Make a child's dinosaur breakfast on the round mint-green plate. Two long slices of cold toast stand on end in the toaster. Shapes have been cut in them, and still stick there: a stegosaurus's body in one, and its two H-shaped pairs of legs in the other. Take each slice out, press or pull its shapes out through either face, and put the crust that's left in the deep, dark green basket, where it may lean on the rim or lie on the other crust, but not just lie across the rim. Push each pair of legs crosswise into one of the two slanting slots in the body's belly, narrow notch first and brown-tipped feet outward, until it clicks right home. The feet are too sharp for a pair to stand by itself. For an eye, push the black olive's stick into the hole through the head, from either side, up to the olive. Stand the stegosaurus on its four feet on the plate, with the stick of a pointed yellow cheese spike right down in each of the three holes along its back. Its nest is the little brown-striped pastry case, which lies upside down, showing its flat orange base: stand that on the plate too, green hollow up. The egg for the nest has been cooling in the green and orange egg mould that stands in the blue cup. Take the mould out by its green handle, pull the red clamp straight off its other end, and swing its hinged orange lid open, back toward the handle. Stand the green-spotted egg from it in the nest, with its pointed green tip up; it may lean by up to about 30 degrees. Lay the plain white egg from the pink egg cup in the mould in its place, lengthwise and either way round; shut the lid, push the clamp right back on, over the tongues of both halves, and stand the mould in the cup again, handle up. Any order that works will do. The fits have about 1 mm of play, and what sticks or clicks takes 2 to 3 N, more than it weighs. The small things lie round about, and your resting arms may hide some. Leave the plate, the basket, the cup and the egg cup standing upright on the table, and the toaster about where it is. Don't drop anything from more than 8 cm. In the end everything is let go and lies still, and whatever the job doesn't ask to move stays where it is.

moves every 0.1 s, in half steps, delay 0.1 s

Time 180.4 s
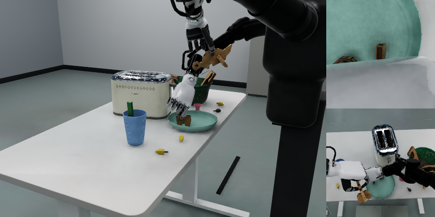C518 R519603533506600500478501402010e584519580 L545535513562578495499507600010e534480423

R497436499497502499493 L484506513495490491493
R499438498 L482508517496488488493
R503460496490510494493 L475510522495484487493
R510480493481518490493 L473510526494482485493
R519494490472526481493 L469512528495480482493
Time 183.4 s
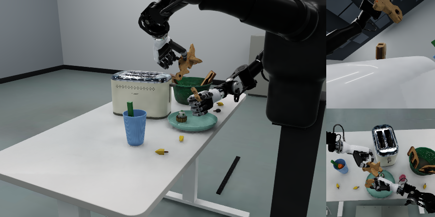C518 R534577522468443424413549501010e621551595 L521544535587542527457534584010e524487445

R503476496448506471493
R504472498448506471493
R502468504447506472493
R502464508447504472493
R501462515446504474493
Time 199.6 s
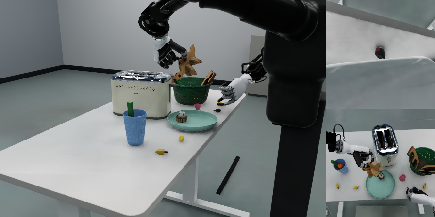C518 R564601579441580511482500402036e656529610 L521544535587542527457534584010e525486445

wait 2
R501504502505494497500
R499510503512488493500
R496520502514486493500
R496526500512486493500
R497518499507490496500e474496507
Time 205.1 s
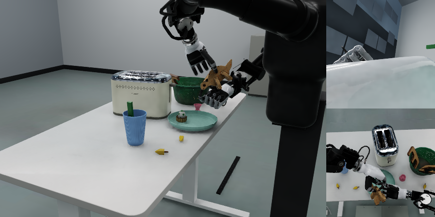C518 R539569536427440468458577453016e628543604 L551554529579558479503530595010e524485452

R484472486519496524490 L490486473519492510493
R482468483522494529490 L489484467523490513493
R477462478526492536490 L487480462526488515493
R476458476528490540490 L487478459532488517493
R475452470530488543490 L485476454534486518493
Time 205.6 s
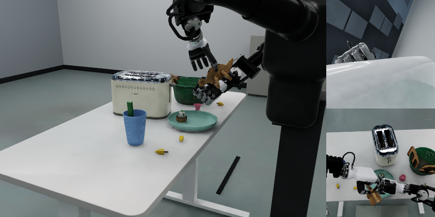C518 R535562531446432450441573466016e622541603 L550550522572569497495510599010e529484433

R472448465532486544490 L485478451534484518493
R472446460532482544490 L483478450534482518493
R473446458532482547490 L483480450534482518493
R476446454531480545490 L484480452536482517493
R476446451530478543490 L485482454536484517493
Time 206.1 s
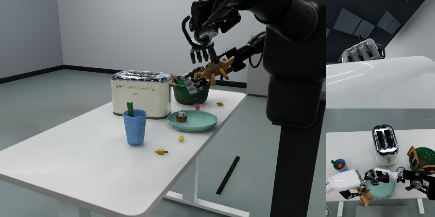C518 R529550521482437425420554474016e610536601 L546544510557577529485476596010e543487408

R478448455529478541490 L484484457533484516493
R479452457527478538490 L485486458531484515493
R481458460525478534490 L487488462525486514493
R485460463521480532490 L487490466523488513493
R488468468518484525490 L489492474519490510493
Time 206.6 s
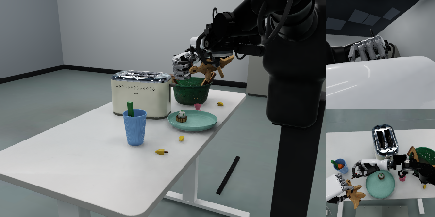C518 R525540510516457411411532468016e597528594 L543540501540572556480447582010e558489397

R490474473514486518490 L491496480515492508493
R496486484507492510490 L493500488509496504493
R499494494 L497502495
hold
hold
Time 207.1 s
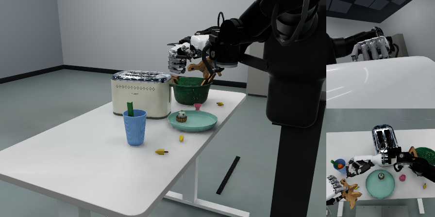C518 R524536506527466410410525464016e591523590 L542538497534568565480438576010e562488395

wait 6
R500502496498502501490
R502506492496504502490
R505508488
R503510489498502501490
R501508493
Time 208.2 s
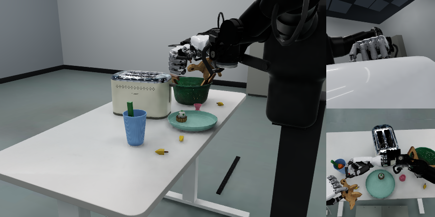C518 R524537504526466410409523465016e592524590 L542539497535568564480438576010e562488395

R503508494
R502508492
R502508492
R503506494
R503504496
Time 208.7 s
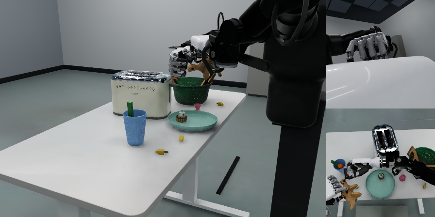C518 R524538503526466410409523465016e591525590 L542539497535568564480438576010e562488395

hold
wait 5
R501504497
R502508495
R502508492
R502506492
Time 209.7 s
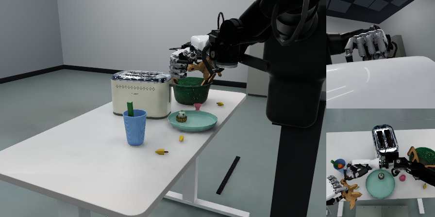C518 R524539502526466410409523465016e591526589 L542539497535568564480438576010e562488395

R502506492
R502506492
R502506492
R502508492
R503506494
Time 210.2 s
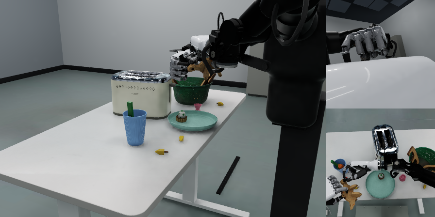C518 R525541500526465410409523466016e591527589 L542539497535568564480438576010e562488395

R502504495
R503504496
R503502496
R503502496
R503502496
hold
R500500500
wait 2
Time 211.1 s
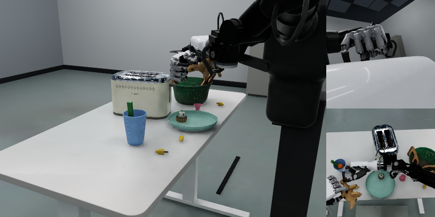C518 R525541499525465410409523466016e591528588 L542539497535568564480439576010e562488395

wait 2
R500500500500500500526
R500500500500500500526
R500500500500500500517
R498500501500502500505
hold
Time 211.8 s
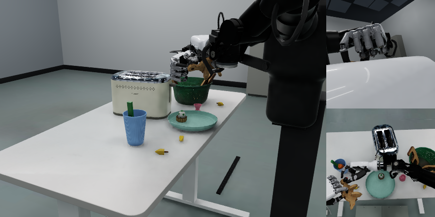C518 R525542499526465410409523465032e591528588 L542538497535568565480438576010e562488395

hold
hold
R492488520
R488478538
R485464544504502503500
R485454540509504504500
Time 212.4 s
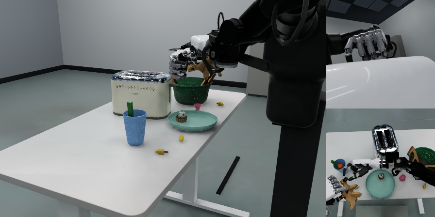C518 R524539504525466410409523466032e592525590 L542538497535568564480438576010e561488396

R488436542514508506500 L497520515490500503493
R492422545517510507500 L494540531482502505493
R494434544514508504500 L496564556472506508493
R498452539509504500500 L495584573463508511493
R499490537502502495500 L502592585458510511493
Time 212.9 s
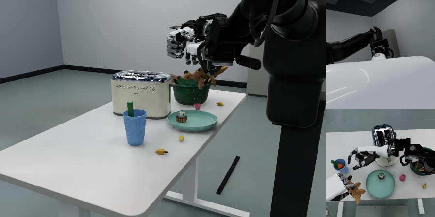C518 R521524514520476405407524474032e595514596 L539549504530580552481451585010e550490403

R494516535497500495500 L501596588458510511493
R489534531495502496500 L505598590458512511493
R488534520494502497500 L504600588456512512493
R495520507 L505588581463512511493
R500508500 L507576573468510508493
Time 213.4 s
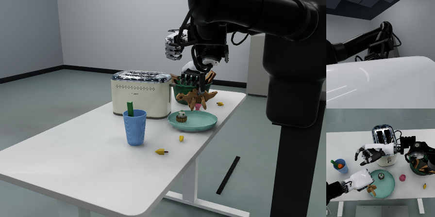C518 R519528521518473405407526474033e596516597 L535572523523595520487483598010e525494432

L504556554476506506493
L505538540485506506493e495526564
L504518520493504504493e498518526
L505508504
hold
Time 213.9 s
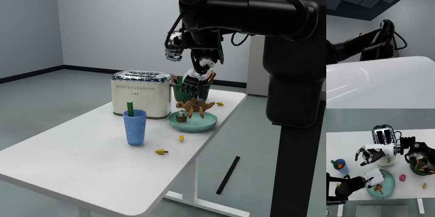C518 R519529521518472406407527474033e596516597 L536585534519598500493501600010e521500454

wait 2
L498516501
L498530501
L502528499
L503522501501502497493
L501520502
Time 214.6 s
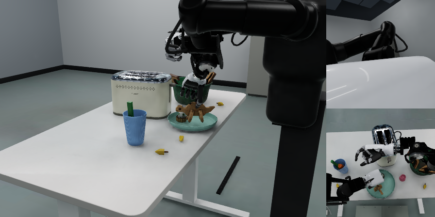C518 R519529521518472406407527474033e596516597 L536590534519598500493501600010e521503455

L500520500
L502514499
L502512499
L500512500
L500514500
